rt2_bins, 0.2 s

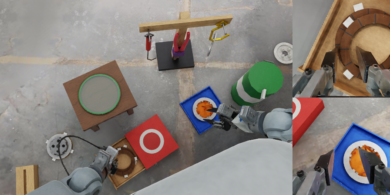R 211 -270 106, 47 44 -77, 68 -73 0, 39. L 214 137 24, 20 -28 -94, -80 -60 1, 27. Camera 123 30 1200, 22 -10 -97, -40 -92 0

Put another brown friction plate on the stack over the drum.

0 128 128 128 128 128 128 154 128 129 128 128 128 128 197
